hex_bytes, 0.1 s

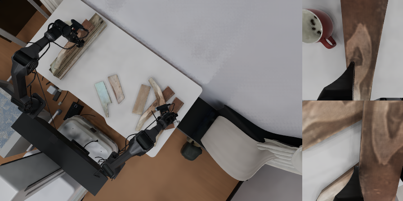R 103 1407 -5, 2 100 0, 95 -2 31, 66. L -472 1268 480, 0 100 3, 81 2 -59, 82. Camera 1443, 0 100 8, 100 0 0

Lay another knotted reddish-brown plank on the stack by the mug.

85D7567A07F580B845BEE7AB8D28058017F17D1286
